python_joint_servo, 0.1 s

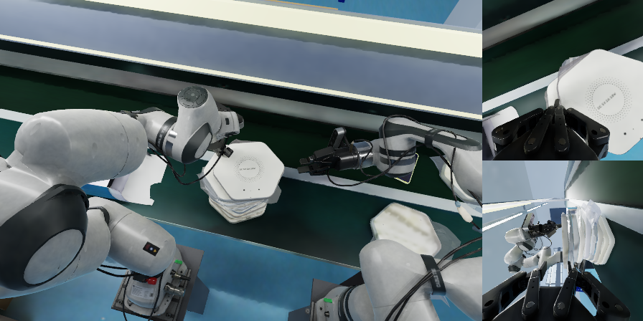R joints -68 61 62 -129 25 110 -39, 378 -89 194, -42 91 -1, -4 -3 -100, 50. L joints -13 -26 -5 -167 -4 152 8, 368 192 187, 20 -6 -98, -39 -92 -2, 0. Camera -116 1 1003, 50 12 -86, 23 -97 0
right.servo_j([-1.193, 1.057, 1.090, -2.259, 0.435, 1.920, -0.678])
right.gripper.move(0.050)
left.servo_j([-0.227, -0.457, -0.086, -2.909, -0.071, 2.656, 0.136])
left.gripper.move(0.000)

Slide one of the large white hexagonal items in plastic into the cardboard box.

right.servo_j([-1.152, 1.111, 1.044, -2.226, 0.401, 1.917, -0.738])
left.servo_j([-0.252, -0.453, -0.103, -2.898, -0.099, 2.646, 0.100])
